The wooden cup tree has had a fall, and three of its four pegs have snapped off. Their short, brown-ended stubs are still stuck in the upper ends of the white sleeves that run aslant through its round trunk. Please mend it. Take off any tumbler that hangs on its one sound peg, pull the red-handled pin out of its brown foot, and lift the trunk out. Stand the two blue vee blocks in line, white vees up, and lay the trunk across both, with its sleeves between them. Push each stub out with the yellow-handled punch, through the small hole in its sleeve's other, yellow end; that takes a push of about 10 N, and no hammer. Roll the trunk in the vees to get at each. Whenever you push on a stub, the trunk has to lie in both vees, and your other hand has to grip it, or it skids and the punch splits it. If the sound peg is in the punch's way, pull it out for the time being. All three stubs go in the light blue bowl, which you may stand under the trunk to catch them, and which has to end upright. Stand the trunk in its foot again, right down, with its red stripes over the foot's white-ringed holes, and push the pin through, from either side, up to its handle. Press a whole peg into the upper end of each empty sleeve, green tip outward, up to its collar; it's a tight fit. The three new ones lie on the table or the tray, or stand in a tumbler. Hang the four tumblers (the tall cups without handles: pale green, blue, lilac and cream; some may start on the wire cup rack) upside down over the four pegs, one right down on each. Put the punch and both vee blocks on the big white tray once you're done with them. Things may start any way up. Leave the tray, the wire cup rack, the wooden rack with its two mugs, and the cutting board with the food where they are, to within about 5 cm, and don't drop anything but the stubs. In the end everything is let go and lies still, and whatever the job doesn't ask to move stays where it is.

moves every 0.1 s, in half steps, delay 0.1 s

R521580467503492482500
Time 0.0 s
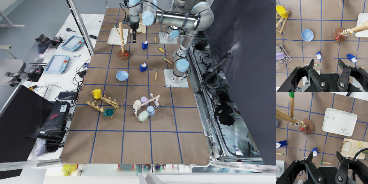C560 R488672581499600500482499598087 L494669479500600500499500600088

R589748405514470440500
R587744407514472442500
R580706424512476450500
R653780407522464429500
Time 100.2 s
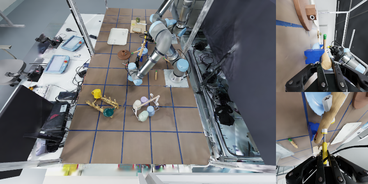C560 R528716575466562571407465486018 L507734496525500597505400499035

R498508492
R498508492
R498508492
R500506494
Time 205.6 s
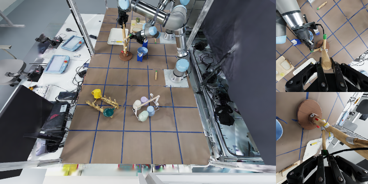C560 R480705542424552539435433464014 L466665524500600499434499425035

R500510492
R500500500
hold
hold
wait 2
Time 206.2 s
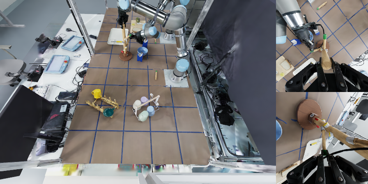C560 R480705542424552539435433464014 L466665524499600499434499425035

hold
hold
R502500500500500500520
R502500500500500500520
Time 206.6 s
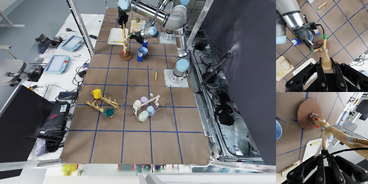C560 R479705542424553539435433464014 L466665524499600499434499425035

R502500500500500500520
R502500500500500500520
R502500500500500500511
hold
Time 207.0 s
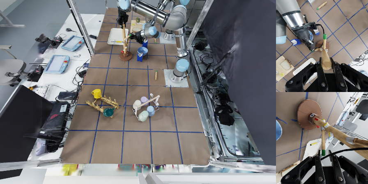C560 R479705542424553539435433464034 L466665524499600499434499425035

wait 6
R518486491
R534472483
R539432479
R541396479
R530364483
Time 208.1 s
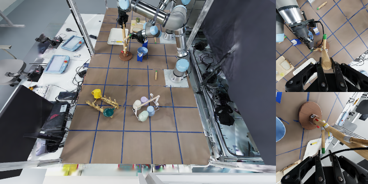C560 R482703541424553539435433464034 L466665524499600499434499425035

R520346489
R510356494
R506374498
R502410500
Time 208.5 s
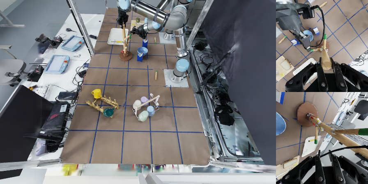C560 R486685539424553539435433463034 L466665524499600499434499425035

R500442500
R500468500
R500484500
R500492500
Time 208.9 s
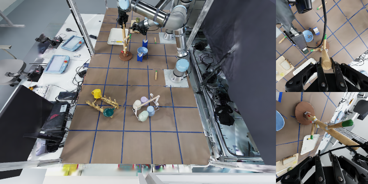C560 R486676539424553539435433463034 L466665524499600499434499425035

R500496498
hold
hold
hold
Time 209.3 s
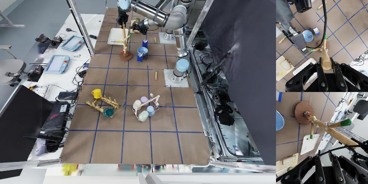C560 R486676539424553539435433464034 L466665524499600499434499425035

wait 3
R500490514502500498500
R506462550508496494500
R515420602514492488500
R535378657521486479500
R560350704527482473500
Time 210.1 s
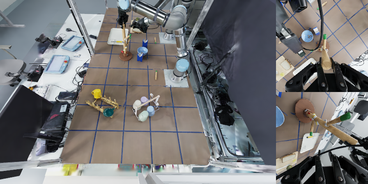C560 R486671544425553539434436461034 L466665524499600499434499425035

R555378670523484477500
R580376686527482475500
R600382689527480475500
R618388693529478475500
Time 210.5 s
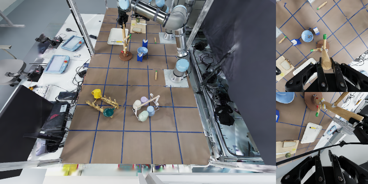C560 R493654566428556540431447450034 L466665524499600499434499425035

R621404676527478477500
R604430637522482483500
R575458590514488488500
R546478553508492494500
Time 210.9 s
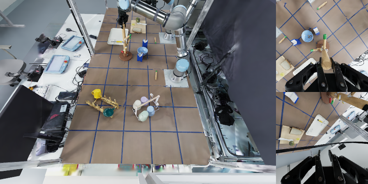C560 R505643585429558540432458440034 L466665524499600499434499425035

R525492527504496496500
R512498514
R506500506
R504502502
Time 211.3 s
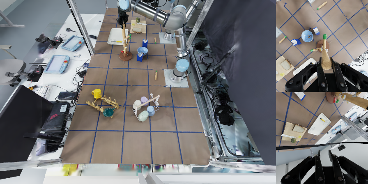C560 R510640592430559540433462437034 L466665524499600499434499425035

hold
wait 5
R498502498502498500500
R498512496506496496500
R498526492510490490500
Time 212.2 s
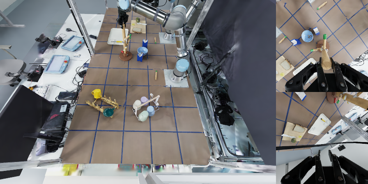C560 R511640592430559540433463436034 L466665524499600499434499425035

R500546488517484481500
R502566484523476473500
R503586478531470465500
R507606474537462459500
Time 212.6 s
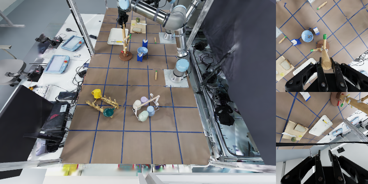C560 R511645591431561539434471430034 L466665524499600499434499425035

R511622472543456451500
R517638469548448445500
R525652469552442440500
R533664469554436434500
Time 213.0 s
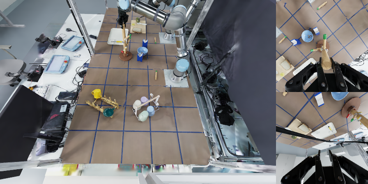C560 R512659587437567539445497417034 L466665524499600499434499425035

R541672471556430430500
R551678472556426426500
R561682476556422422500
R571684482556418420500
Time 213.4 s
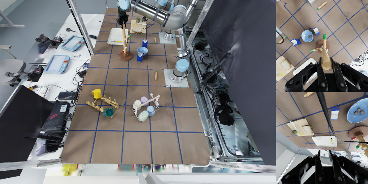C560 R516679583447575539474529408034 L466665524499600499434499425035

R582684486554416418500
R590680491552414416500
R598676497548412417500
R604670503546412417500
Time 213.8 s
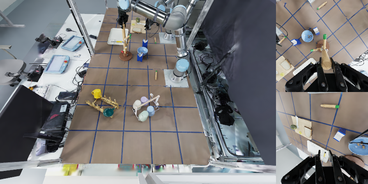C560 R525701581460582541519551416034 L466665524499600499434499425035

R610660509542412417500
R614652513538414417500
R617640517534418419500
R617628521530422421500
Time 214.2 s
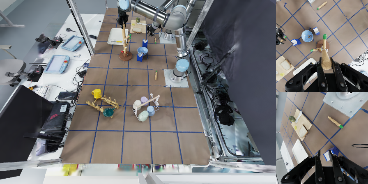C560 R538721582474586544564550441034 L466665524499600499434499425035

R615616523526426425500
R611604525522432429500
R603590527518438435500
R595578527514444442500
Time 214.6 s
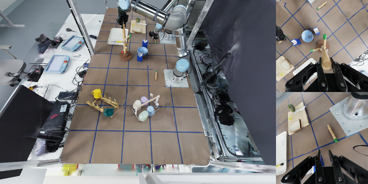C560 R552736584487587547591530471034 L466665524499600499434499425035

R585566525512452448500
R571552522511460456500
R557540518507468464500
R542528513505478474500
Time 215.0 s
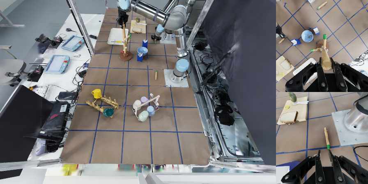C560 R562744587496586551599509492034 L466665524499600499434499425035

R526518509504486484500
R516510506502492490500
R508506502502496496500
R504502502
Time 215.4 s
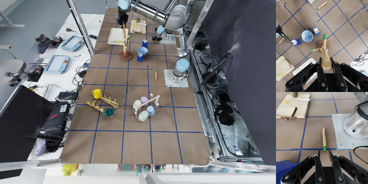C560 R566747589499585552600501500034 L466665524499600499434499425035

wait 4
R500510506
R500520512498500500500
R501530518
R499530518
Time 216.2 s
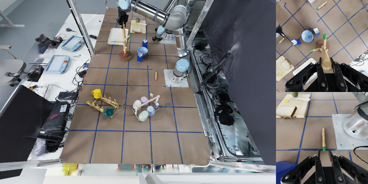C560 R567748590500585552600500500034 L466665524499600499434499425035

R499532520
R499534520
R499536522498500500500
R499530518
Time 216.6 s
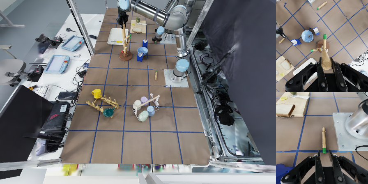C560 R567751592500586552600500500034 L466665524499600499434499425035

R498524514
R498516510
R498510506
R498506504498502500466
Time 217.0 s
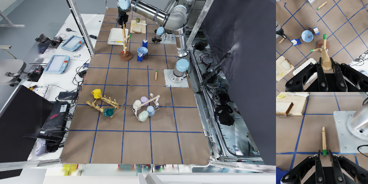C560 R567755594500586551600500500034 L466665524499600499434499425035

R498504502498502500466
R498502500498502500466
hold
R500500498500500500481
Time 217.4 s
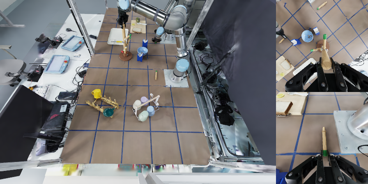C560 R567756594500586551600500500017 L466665524500600499434499425035

R500500498500500500486
R500500498500500500486
R500500498500500500486
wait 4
R500484498
R500468498
R500448498
R500430500
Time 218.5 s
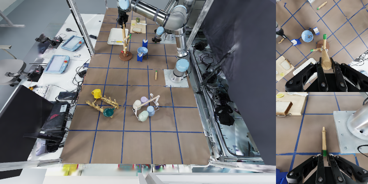C560 R567755594500586551600500500015 L466665524500600499434499425035

R500428500
R500430500
R500448498
R500466498
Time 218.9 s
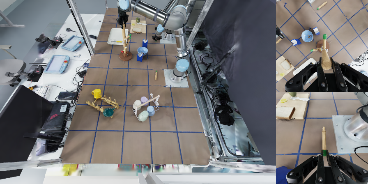C560 R567747594500586551600500500015 L466665524500600499434499425035

R500480498
R500488498
R500492498
R498494498
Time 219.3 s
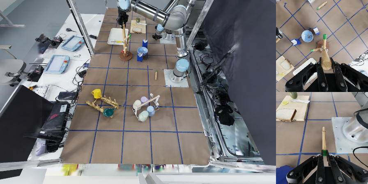C560 R567744594500586551600500500015 L466665524500600499434499425035

R498496500
hold
hold
hold
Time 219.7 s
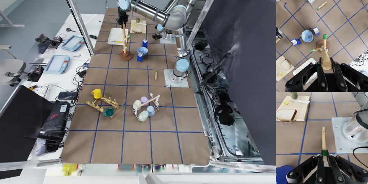C560 R567743594500586551600500500014 L466665524500600499434499425035

hold
R496500498496506502490
R486496490486524506490
R467488481470550513490
R441474470453580521490
R409456465437606532490
R377430466425626540490
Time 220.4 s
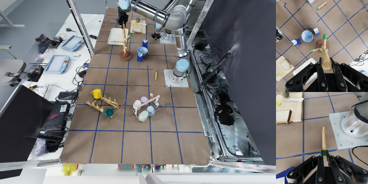C560 R563742592504591541598504482014 L466665524500600499434499425035

R345402475417638547490
R324376491415642551490
R316354512418636553490
R325346529424624552490
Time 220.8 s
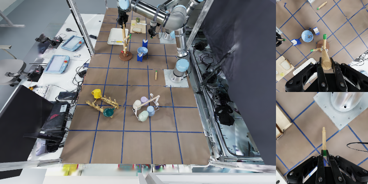C560 R547732589500600507572505431014 L466665524500600499434499425035

R349356539437602546490
R387382537453576535490
R425420528469548525490
R457452517482528515490
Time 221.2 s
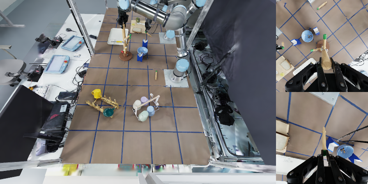C560 R528715592479597484535492406014 L466665524500600499434499425035

R476474509490514508490
R488488504496508504490
R494494502
R498496500
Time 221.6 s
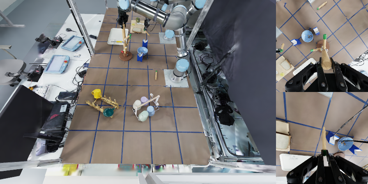C560 R524711594473594481527489404014 L466665524500600499434499425035

hold
hold
hold
hold
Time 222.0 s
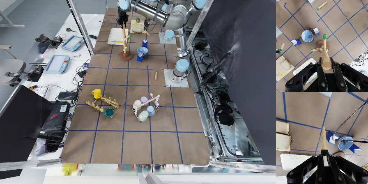C560 R524710594472594481526489404014 L466665524500600499434499425035

hold
R492496498
R468482493496504502490
R431462484492510504490
R385440469488516506490
R340420451482522509490
R300408428478528511490
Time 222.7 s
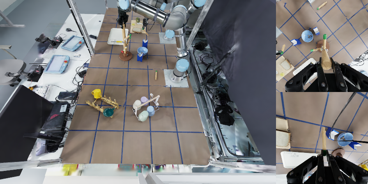C560 R517706592470593480523486404014 L466665524500600499434499425035

R267406403472532511490
R313428418476526509490
R301436398472526507490
R292446376468526507490
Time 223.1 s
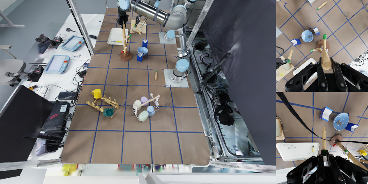C560 R492695583463590475512478403014 L466665524500600499434499425035

R277454351464528505490
R324470375472522505490
R328480361470522503490
R342492355470520501490
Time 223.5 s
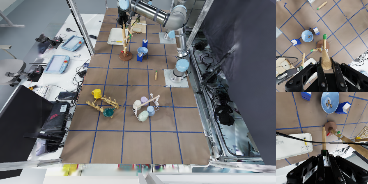C560 R468689568458585468502466406014 L466665524500600499434499425035

R349500350470518501490
R370506358472516499490
R401510387478512499490
R436510424484508498490
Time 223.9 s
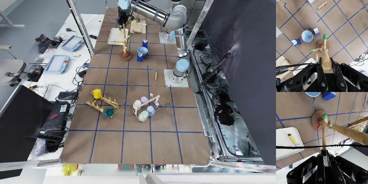C560 R450688551454580461495455411014 L466665524500600499434499425035

R463508455490504498490
R481506477
R492506488
R496504494
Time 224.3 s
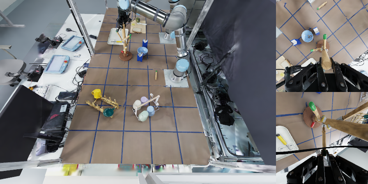C560 R444688544454578458493450414014 L466665524500600499434499425035

R498504498
R500504498
hold
hold
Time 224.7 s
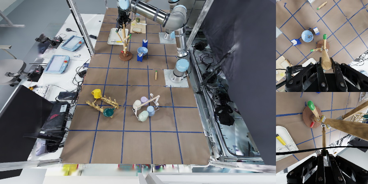C560 R444689543454578458493450414014 L466665524500600499434499425035

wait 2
R500502500
R502504500
R502506500
R502508498
R502506498
R502506498
R500504500
hold
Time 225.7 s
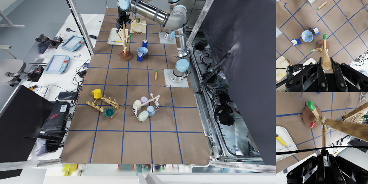C560 R444690543454578458493450414014 L466665524500600499434499425035

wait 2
R502502500
R504504498
R506506496
R506506494
R506508494
R506506494
R508508494
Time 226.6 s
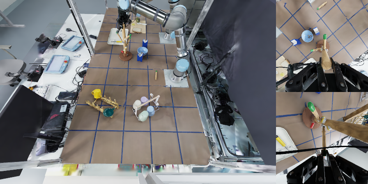C560 R445691542454578458493450414014 L466665524500600499434499425035

R508508494
R510510492
R510512492
R508510492
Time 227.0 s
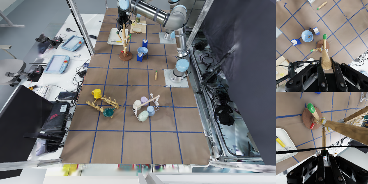C560 R446692542454578458493450414014 L466665524500600499434499425035

R508510492
R508510494
R508508494
R508508494
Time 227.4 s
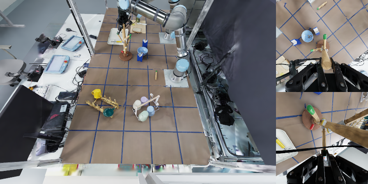C560 R446693541454578458493450414014 L466665524500600499434499425035

R506508494
R506508494
R508508494
R510510494
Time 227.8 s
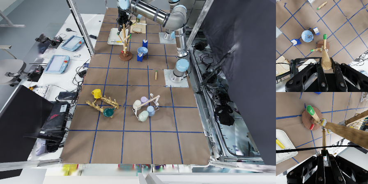C560 R447694540454578458493450414014 L466665524500600499434499425035

R510510494
R508508494
R508508494
R506508494
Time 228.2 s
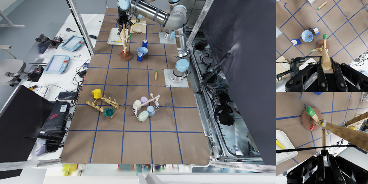C560 R447695540454578458493450414014 L466665524500600499434499425035

R506506494
R506506494
R506508494
R506506496
R506508494
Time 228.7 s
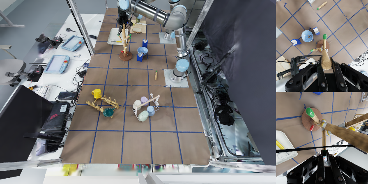C560 R448695539454578458493450414014 L466665524500600499434499425035

R506508494
R506508496
R508508494
R508510494
